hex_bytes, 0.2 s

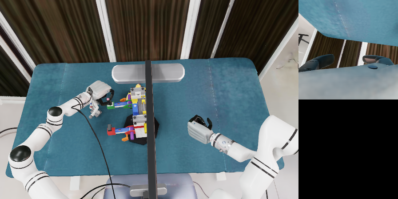R 224 980 452, 29 60 74, -95 24 19, 51, tips -12 91 129, -26 132 150, -24 69 86, -40 74 74, -55 78 62. L -205 1039 577, 29 95 -7, 53 -10 84, 15, tips -13 98 115, 3 115 148, 10 72 83, 28 75 80, 45 79 71. Camera 1238, -1 87 49, 100 1 0

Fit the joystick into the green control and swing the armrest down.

8008008008008008007BC8008008008008008008008008008008008008008008007FE80B7BC800800800FFF800800800800800800800800800800800800800800800
